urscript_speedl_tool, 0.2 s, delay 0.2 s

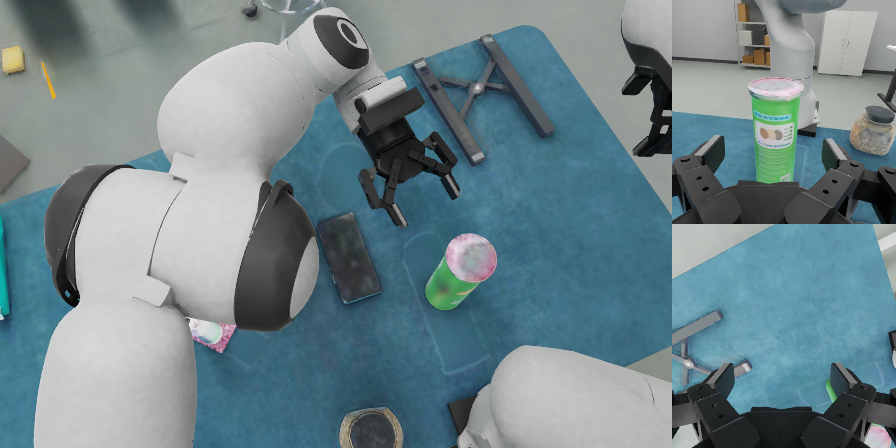R 388 576 368, 0 100 0, -5 0 -100, 85. L 139 714 301, 49 25 -84, -86 0 -50, 85. Camera 891, 0 93 36, 100 0 0

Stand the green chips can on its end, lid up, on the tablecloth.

speedl(in_tool([0.000, 0.000, 0.000, 0.00, 0.00, 0.00]), a=5) # right
rq_move(1) # right
speedl(in_tool([0.000, 0.000, 0.000, 0.00, 0.00, 0.00]), a=5) # left
rq_move(0) # left
